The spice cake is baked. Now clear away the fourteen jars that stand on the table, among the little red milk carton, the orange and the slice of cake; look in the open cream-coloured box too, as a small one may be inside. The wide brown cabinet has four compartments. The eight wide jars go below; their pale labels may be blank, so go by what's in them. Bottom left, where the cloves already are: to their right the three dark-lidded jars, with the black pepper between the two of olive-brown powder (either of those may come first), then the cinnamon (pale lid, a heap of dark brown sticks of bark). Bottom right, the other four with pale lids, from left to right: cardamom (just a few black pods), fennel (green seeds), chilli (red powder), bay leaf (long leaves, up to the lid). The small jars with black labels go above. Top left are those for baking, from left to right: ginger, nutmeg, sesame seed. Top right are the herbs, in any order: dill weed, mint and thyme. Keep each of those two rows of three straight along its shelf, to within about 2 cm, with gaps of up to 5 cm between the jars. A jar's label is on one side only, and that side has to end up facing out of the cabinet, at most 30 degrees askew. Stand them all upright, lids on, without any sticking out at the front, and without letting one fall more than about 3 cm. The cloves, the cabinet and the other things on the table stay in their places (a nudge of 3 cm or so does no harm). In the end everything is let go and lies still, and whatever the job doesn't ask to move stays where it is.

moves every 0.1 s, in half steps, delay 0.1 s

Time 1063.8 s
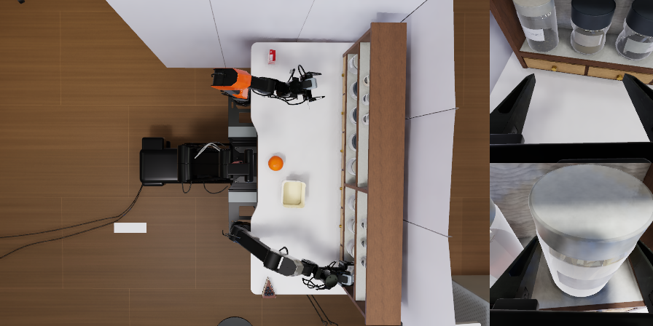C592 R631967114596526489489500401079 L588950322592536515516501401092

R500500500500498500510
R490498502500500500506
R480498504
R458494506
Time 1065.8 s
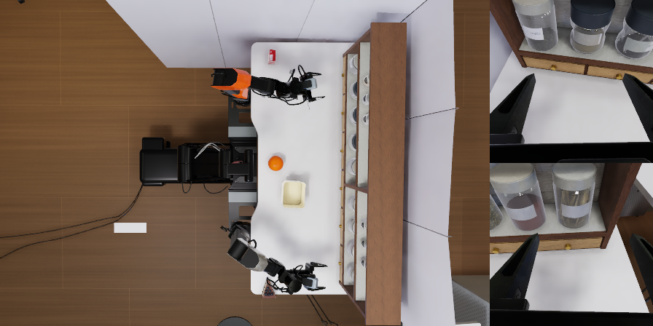C592 R592952115596526490490500401088 L588951322592536515516500401092

R482492500
R482492500
R482492500
R482492500
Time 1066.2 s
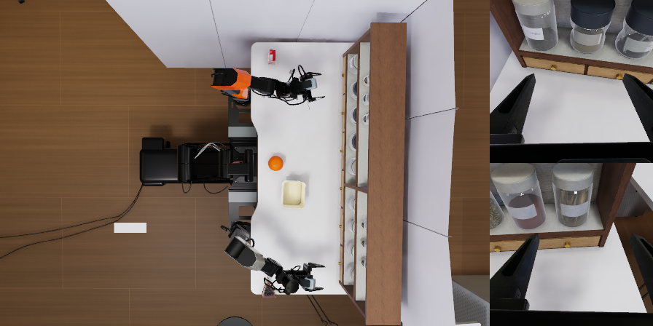C592 R589951115596525490490499401088 L588951322592536515516500401092

R486494500
R488496500
R488496500
R492498500
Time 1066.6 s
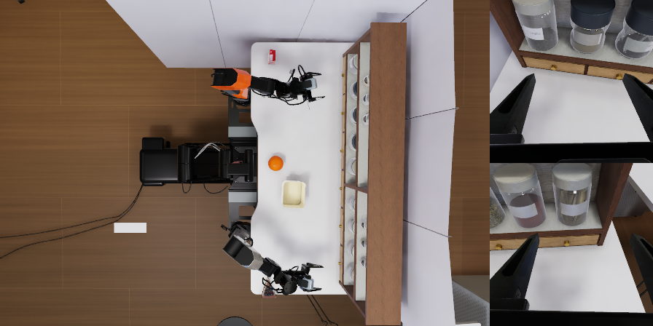C592 R587950115596525490490499401088 L588951322592536515516500401092

R494498500
R496498502
R496498502
hold
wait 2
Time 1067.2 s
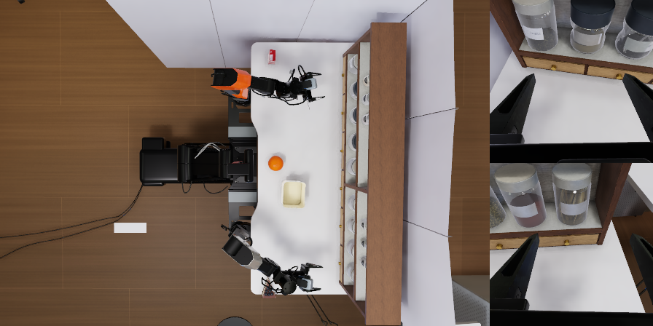C592 R586950115596525490490499401088 L588951322592536515516500401092

hold
hold
hold
hold
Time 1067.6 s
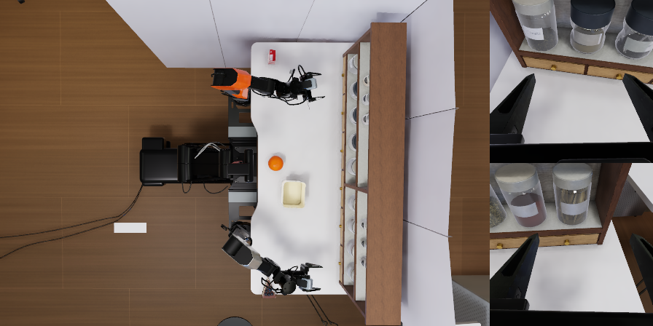C592 R586950115596525490490499401088 L588951322592536515516500401092

hold
hold
hold
hold
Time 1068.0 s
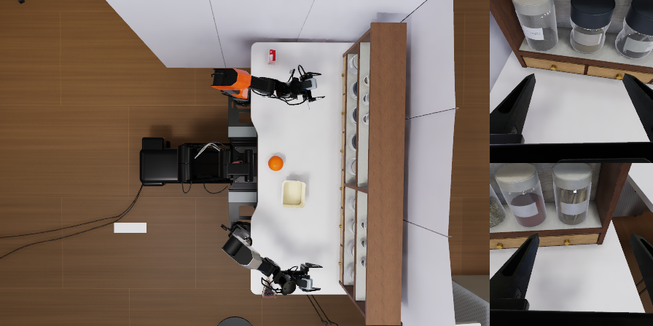C592 R586950115596525490490499401088 L588951322592536515516500401092

done
